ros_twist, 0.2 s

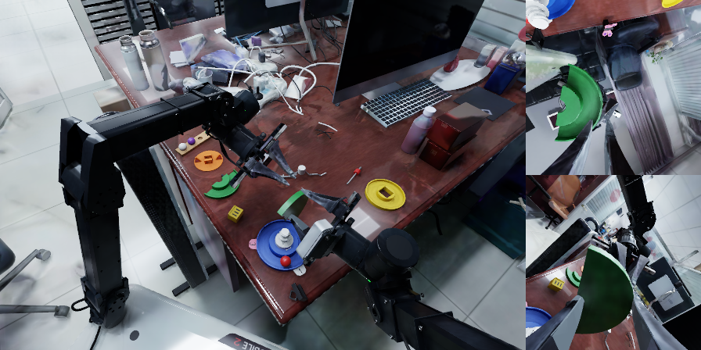R 277 -16 201, 36 93 9, 56 -29 78, 55. L 324 27 218, -22 -91 -34, 84 -36 42, 17. Camera -43 -61 654, 61 24 -75, 36 -93 0

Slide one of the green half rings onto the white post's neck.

right_twist: {linear: {x: -0.001, y: 0.000, z: 0.002}, angular: {x: 0.00, y: -0.12, z: 0.02}}
right_gripper: {position: 0.014}
left_twist: {linear: {x: 0.003, y: 0.002, z: 0.002}, angular: {x: 0.00, y: 0.00, z: -0.02}}
left_gripper: {position: 0.016}
